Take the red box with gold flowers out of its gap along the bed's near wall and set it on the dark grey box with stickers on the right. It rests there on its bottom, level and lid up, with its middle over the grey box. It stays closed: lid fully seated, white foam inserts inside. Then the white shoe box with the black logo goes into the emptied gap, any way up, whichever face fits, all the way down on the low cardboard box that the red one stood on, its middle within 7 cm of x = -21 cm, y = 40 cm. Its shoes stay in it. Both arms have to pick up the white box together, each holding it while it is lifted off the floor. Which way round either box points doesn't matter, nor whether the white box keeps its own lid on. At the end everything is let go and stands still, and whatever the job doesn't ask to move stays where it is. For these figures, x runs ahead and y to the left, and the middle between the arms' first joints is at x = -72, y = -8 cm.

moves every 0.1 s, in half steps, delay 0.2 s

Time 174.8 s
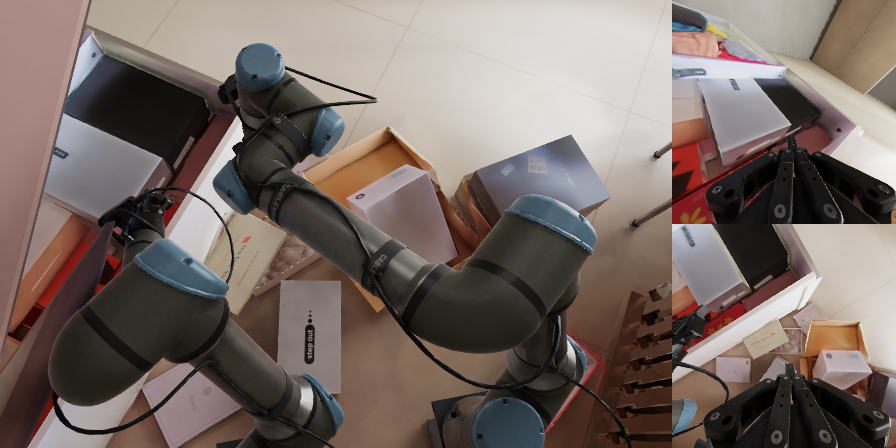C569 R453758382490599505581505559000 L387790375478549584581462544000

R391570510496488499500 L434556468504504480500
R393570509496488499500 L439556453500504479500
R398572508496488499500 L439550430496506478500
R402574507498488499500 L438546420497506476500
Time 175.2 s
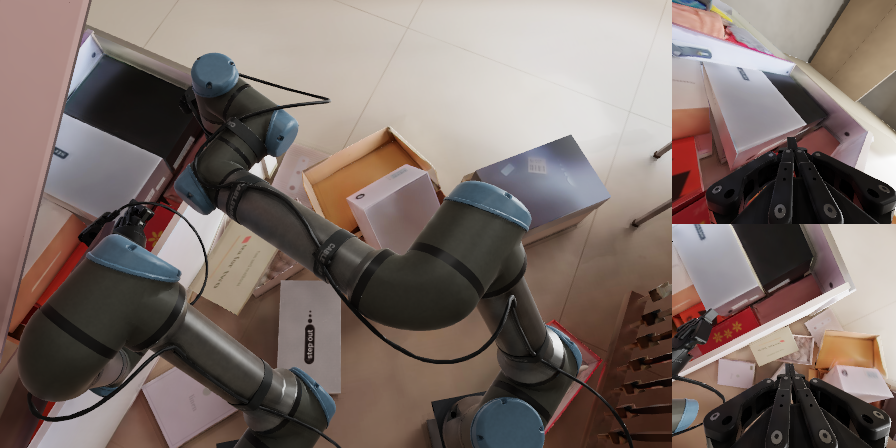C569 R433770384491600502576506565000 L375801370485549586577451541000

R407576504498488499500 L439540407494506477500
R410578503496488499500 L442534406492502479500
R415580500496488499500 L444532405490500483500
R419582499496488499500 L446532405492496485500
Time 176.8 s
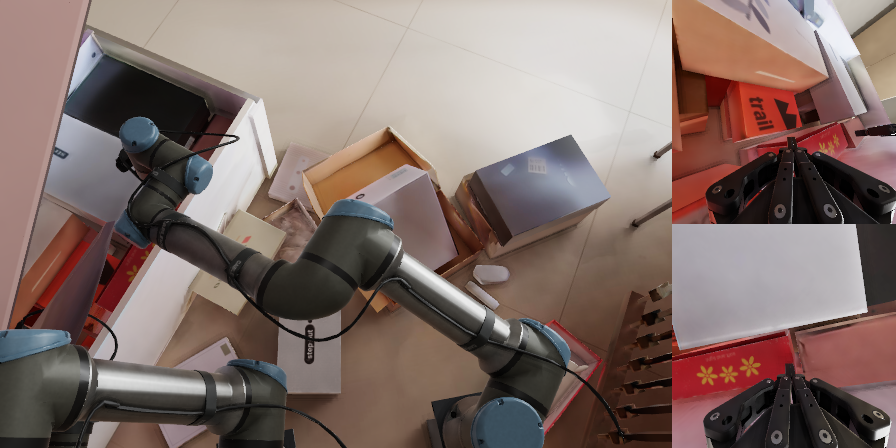C569 R390824381493600495559508580000 L344826313497565576552436557000

hold
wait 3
R478512469
R457524440499502498500 L499500502502502499500
R454532435
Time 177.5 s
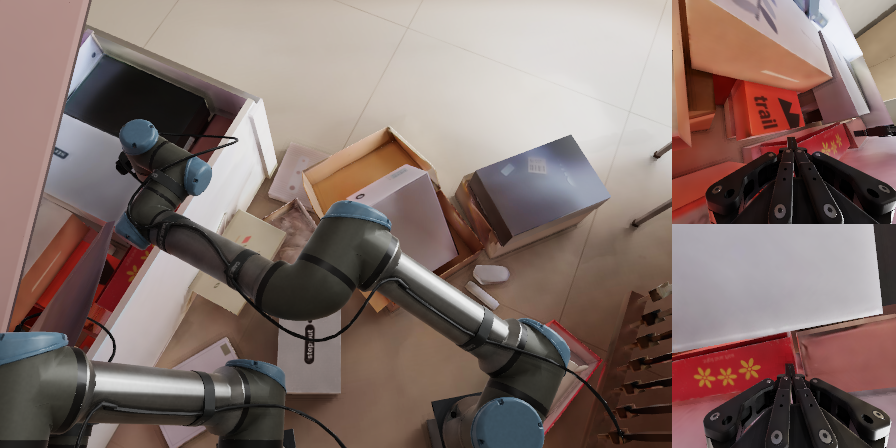C569 R389825380493600495558508581000 L343826312496565576551436557000

R471534456
R489526482
R496522493
R500518500
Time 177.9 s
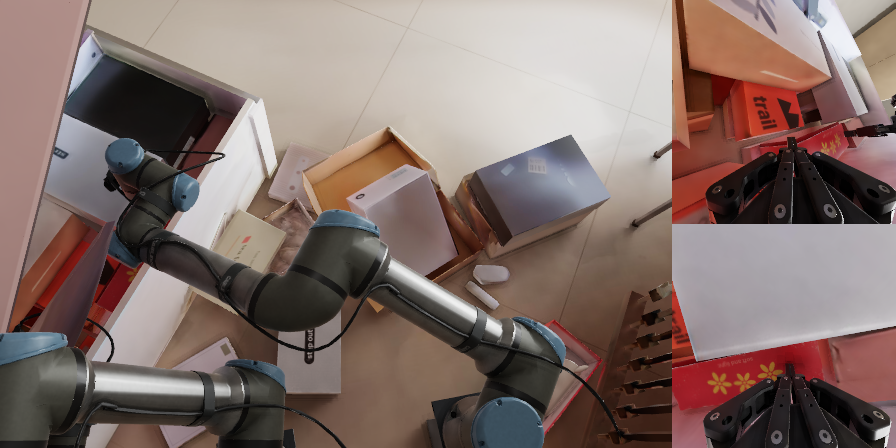C569 R382830371494600494559508580000 L343826312497564577551435556000

R502514501
R500510500
R502506501
R502504501
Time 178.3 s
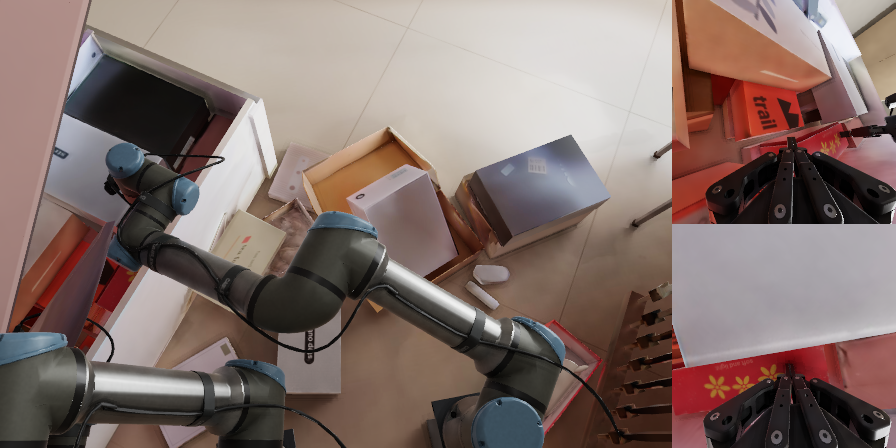C569 R382832371494600494559508580000 L343826312497564577551435556000

R502504501
R502504501
R502504501
R502504501
R502504501
R498504491
R494504484
R492504477
R489504472
R491504472
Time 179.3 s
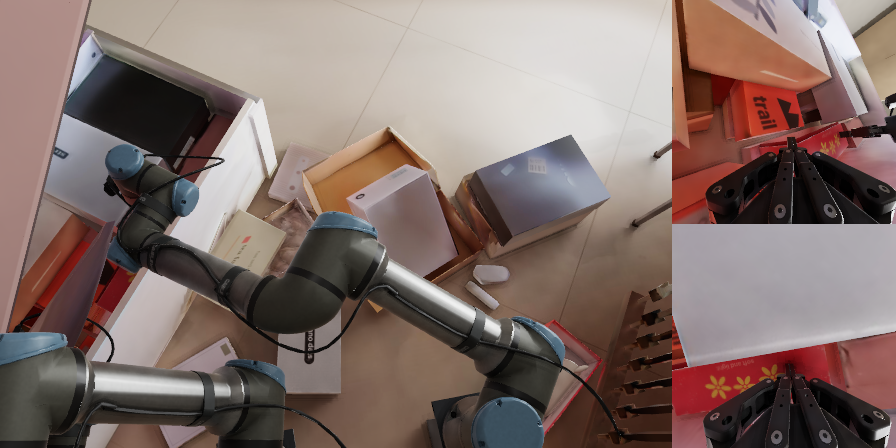C569 R381832369494600494559508580001 L343826312497564577551435556000

R491504472
R491504474
R491504474
R493504481
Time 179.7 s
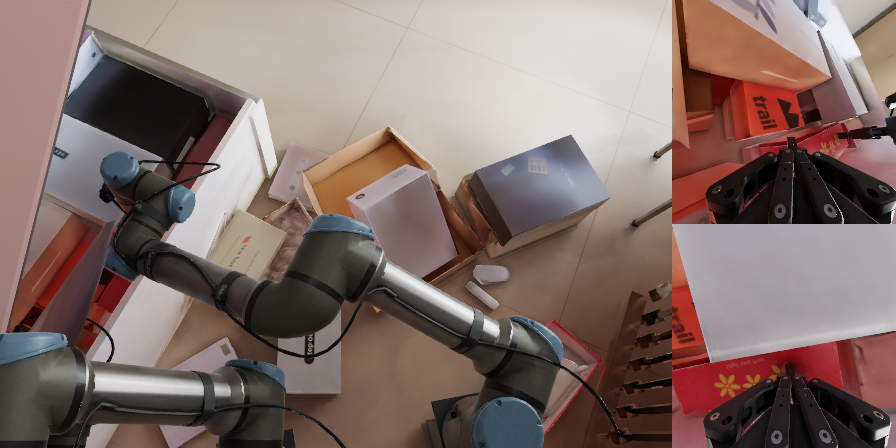C569 R380832365494600494559508580001 L343826312497564577551435556000

R499504489
R501490496
R501474498
R530460548
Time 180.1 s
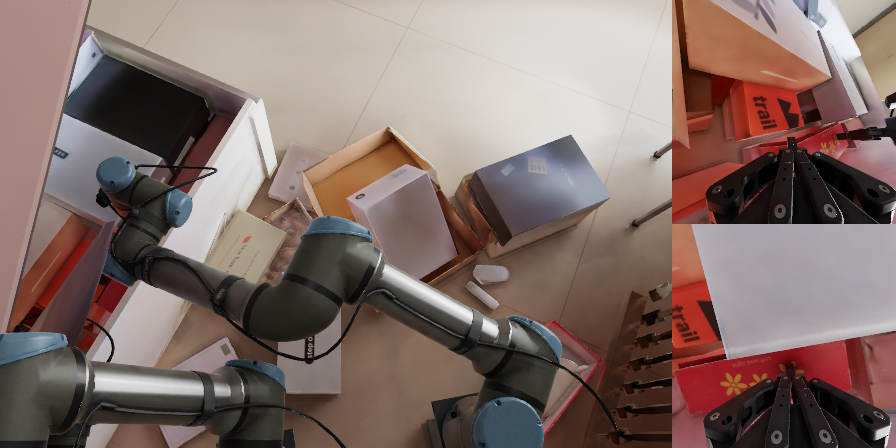C569 R379832363494600494559508580001 L343826312497564577551435556000

R558454602
R567466615
R550478587
R522494540
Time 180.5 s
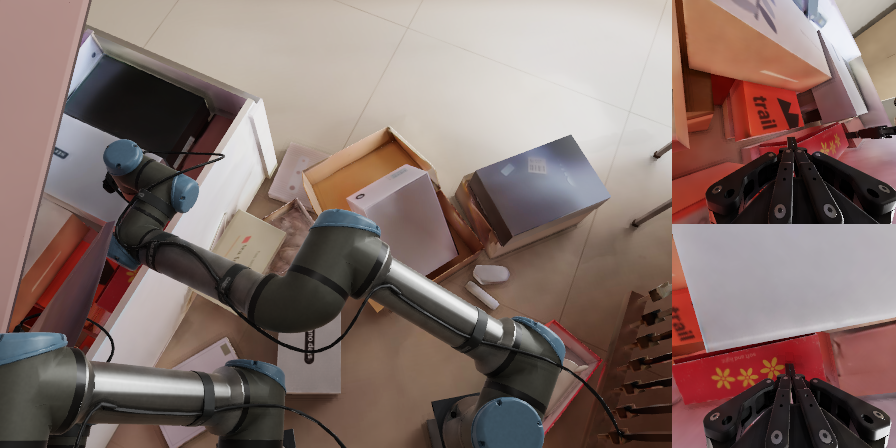C569 R387825376494600494559508580001 L343826312497564577551435556000

R511500518
hold
hold
hold
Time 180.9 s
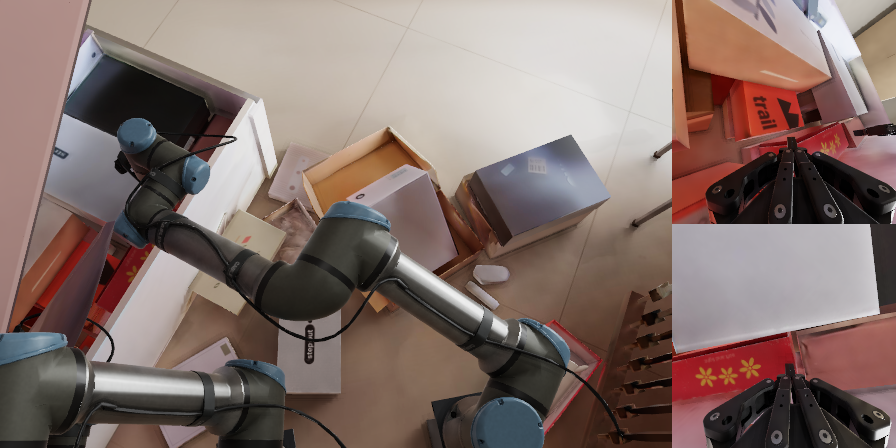C569 R390824381494600494559508580001 L343826312497564577551435556000

hold
R477514471
R457528442
R454536437
R469538456
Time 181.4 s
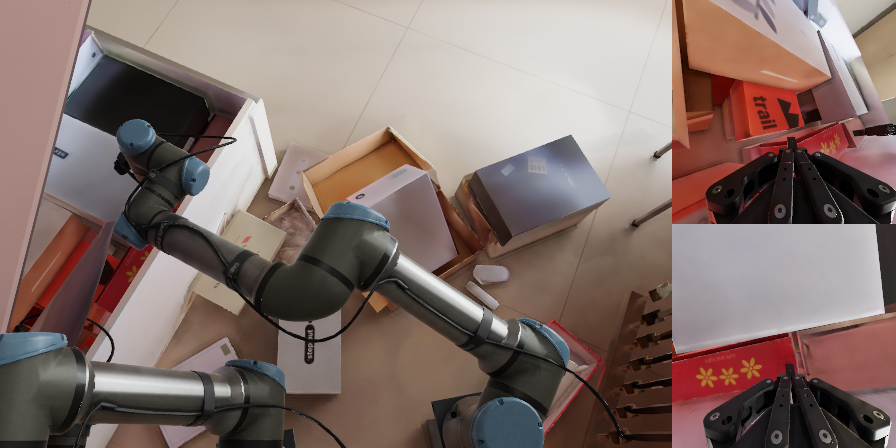C569 R386826376494600494559508580001 L343826312497564577551435556000

R489528482
R495524490
R499514498
R501516498
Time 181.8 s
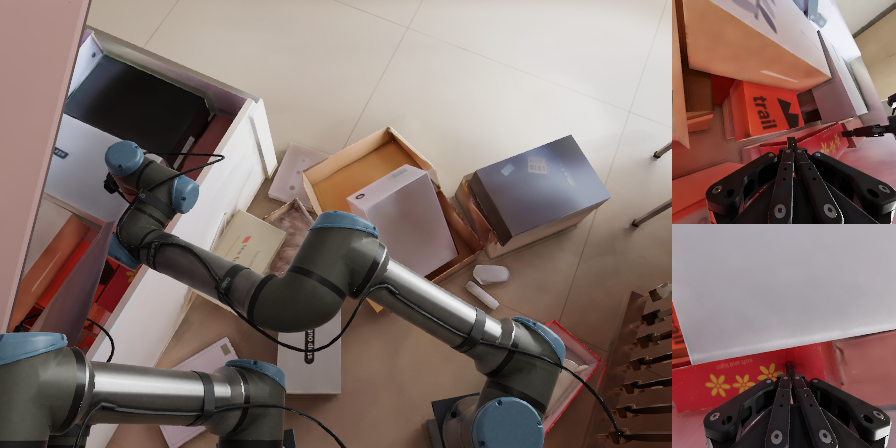C569 R382831371494600494559508580001 L343826312497564577551435556000

R501512498
R501508498
R501506498
R501506498
